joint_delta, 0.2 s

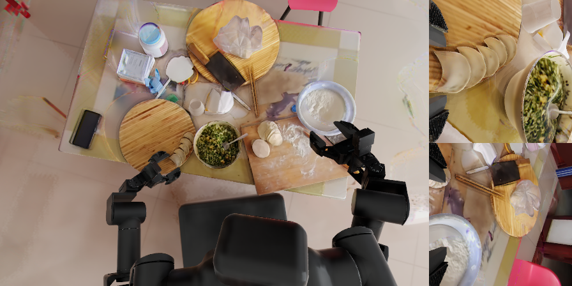R joints 22 -15 -32 -155 -8 74 38, 372 -331 258, 78 21 -58, 26 -97 0, 82. L joints 22 27 6 -106 -10 13 -57, 333 236 30, 40 -61 -69, -85 -52 -4, 64. Camera 221 68 1149, 15 -2 -99, -13 -99 0

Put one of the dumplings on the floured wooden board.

L490495488516495493508501
